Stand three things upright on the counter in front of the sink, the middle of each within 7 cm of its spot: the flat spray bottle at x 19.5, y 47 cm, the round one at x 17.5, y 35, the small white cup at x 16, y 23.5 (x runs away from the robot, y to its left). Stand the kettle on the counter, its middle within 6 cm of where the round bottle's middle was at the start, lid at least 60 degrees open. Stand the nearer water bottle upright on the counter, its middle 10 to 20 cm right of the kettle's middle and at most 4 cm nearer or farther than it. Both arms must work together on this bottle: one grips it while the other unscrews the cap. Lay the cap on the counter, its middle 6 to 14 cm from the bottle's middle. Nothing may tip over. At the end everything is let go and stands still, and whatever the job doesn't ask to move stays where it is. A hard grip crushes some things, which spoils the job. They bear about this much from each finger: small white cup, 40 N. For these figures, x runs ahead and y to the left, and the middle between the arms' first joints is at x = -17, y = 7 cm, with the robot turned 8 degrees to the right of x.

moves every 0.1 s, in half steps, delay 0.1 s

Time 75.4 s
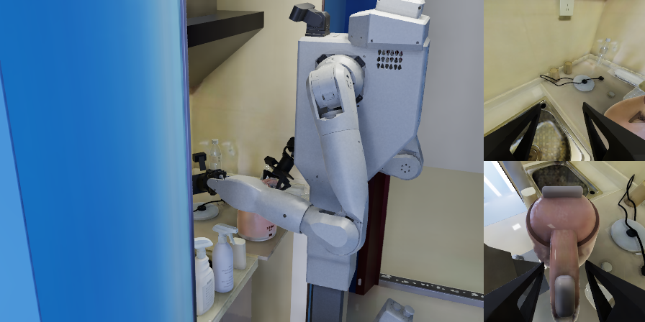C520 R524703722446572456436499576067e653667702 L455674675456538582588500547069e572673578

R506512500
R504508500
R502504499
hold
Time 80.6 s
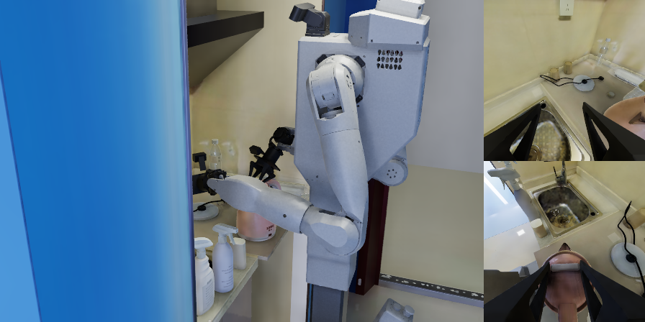C520 R509687707445568451435502576049e640673702 L455674675456538582588500547069e572673578

R499504507
R499504507
R499502507
R499502507
R499502507
R500502504
R500502504
R500502504
R500502504
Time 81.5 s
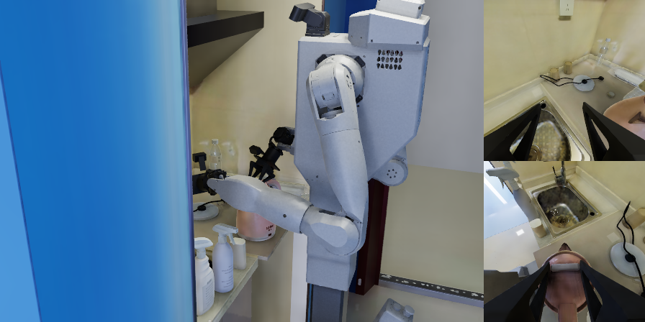C520 R509687708445568452435501576049e640673702 L455674675456538582588500547069e572673578

hold
hold
R502488504500500500504
R502472506
R505466502
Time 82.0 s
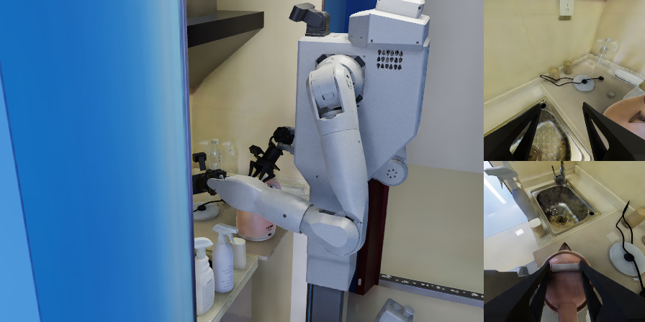C520 R509686710445570455437500578049e640673703 L455674675456538582588500547069e572673578

R507464495
R508456488492494501500
R510452481488494503500
R511454480478492515500e509492468
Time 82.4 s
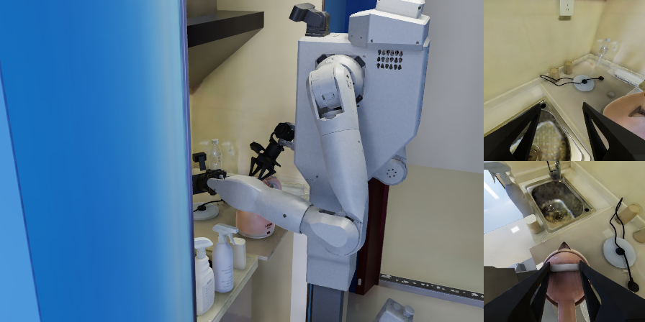C520 R510682714443570457437497578047e641672702 L455674675456538582588500547069e572673578

R513456479466492527500e519484447
R515462479462494533500
R520470475461494531500
R521470476461492531500e531480475
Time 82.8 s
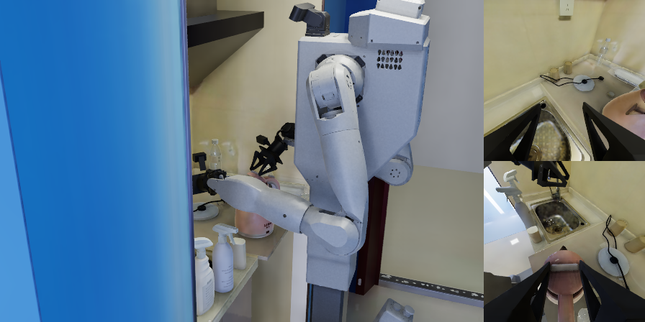C520 R511677717430548447438496579047e645670698 L455674675456538582588500547069e572673578

R521470478461492531500e534482493
R525474481463490530500
R525474481463490530500
R521474483463490532500e521490498
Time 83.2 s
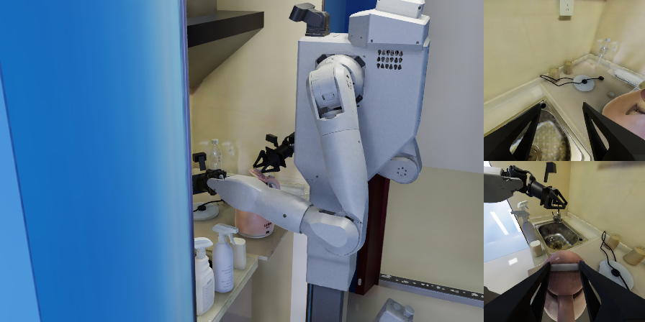C520 R514675719422521441439497579047e649667695 L455674675456538582588500547069e572673578

R522474485463490532500e522492512
R527480487465488531500
R526480489467490531500
R521482487470492527500e508498510
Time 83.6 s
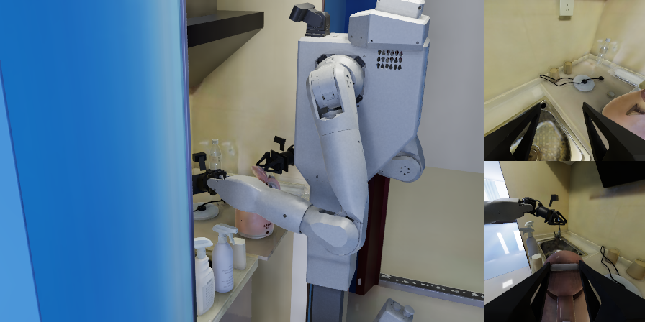C520 R517674721421498439439497579047e651666696 L455674675456538582588500547069e572673578

R518484486473490524500e513498521
R520486485479488517500
R518484486483490516500
R514484481485490510519
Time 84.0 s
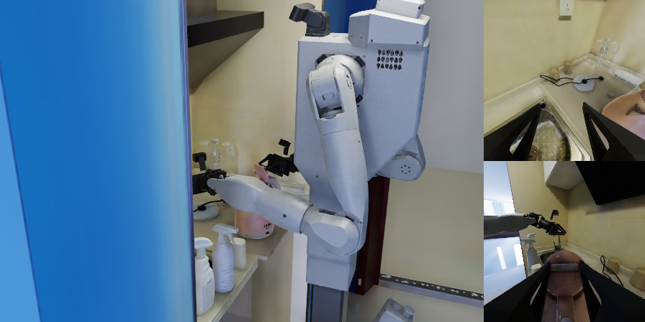C520 R519674722422483440439497579047e652666698 L455674675456538582588500547069e572673578

R510482483488490507519e506500509
R508480482491490504513e506498510
R508480484491490504500
R508480484491492504500
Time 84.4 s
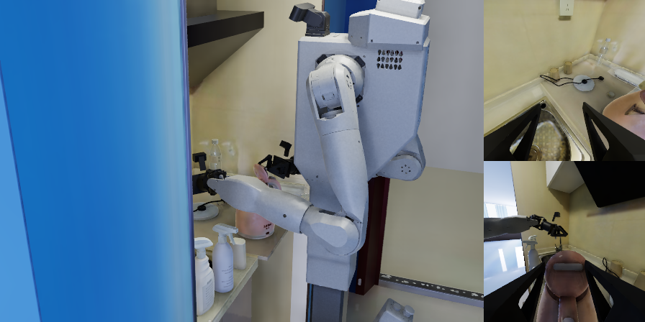C520 R520674721424480439438498578065e653666698 L455674675456538582588500547069e572673578

R507480484491492506500
R504488490494496502500
R511482500502496495500
R519476510508498488500
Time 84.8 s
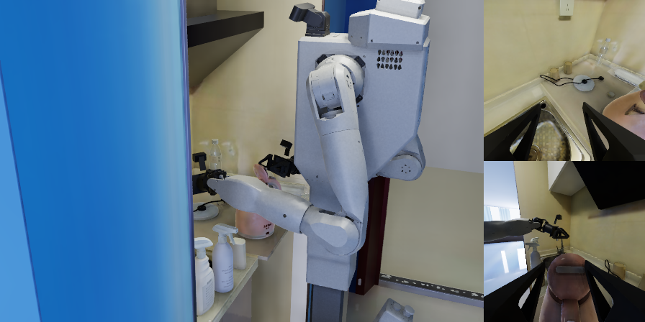C520 R520671720425480437436500577065e655665700 L455674675456538582588500547069e572673578

R532466521520498479500
R544466534525500471500
R548458532527498470500
R546458529527498470500
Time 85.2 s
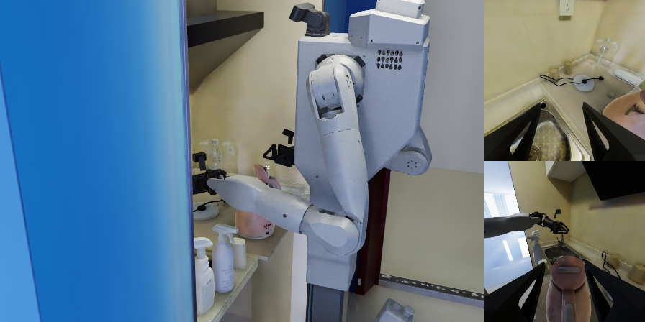C520 R527665726423502436436500577065e661662704 L455674675456538582588500547069e572673578

R529474514517498482500
R513490499505498496500
R502504495
hold
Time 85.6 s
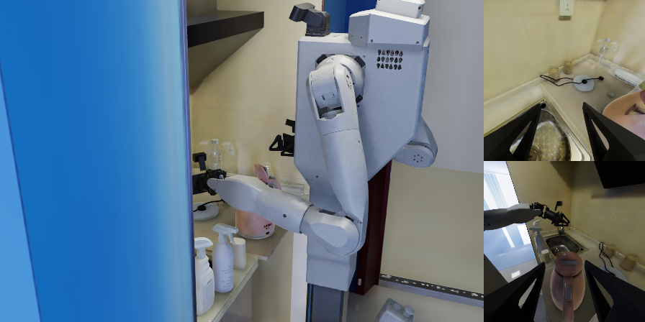C520 R531662728424513437436500577065e667659710 L455674675456538582588500547069e572673578

hold
hold
hold
hold
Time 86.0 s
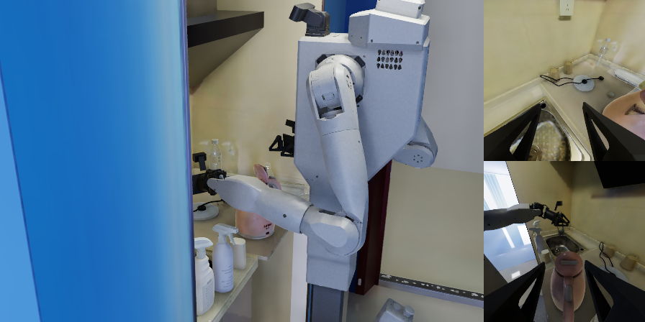C520 R531662728424513437436500577065e667659709 L455674675456538582588500547069e572673578

hold
hold
hold
hold
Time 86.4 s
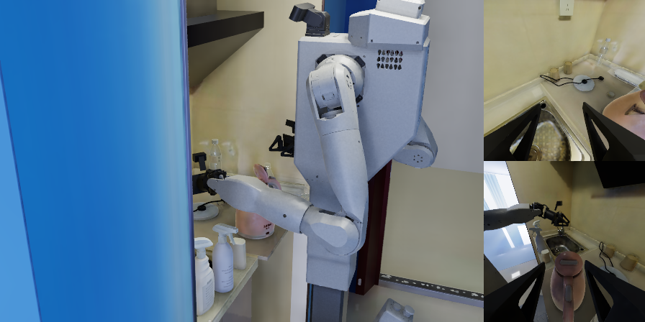C520 R531662728424513437436499577065e667659709 L455674675456538582588500547069e572673578

hold
hold
hold
hold
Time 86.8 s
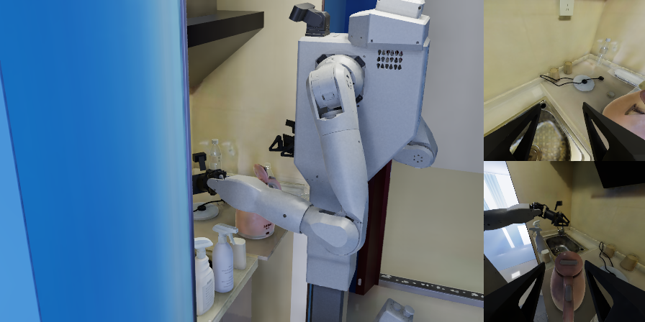C520 R531662728424513437436500577065e667659709 L455674675456538582588500547069e572673578

done
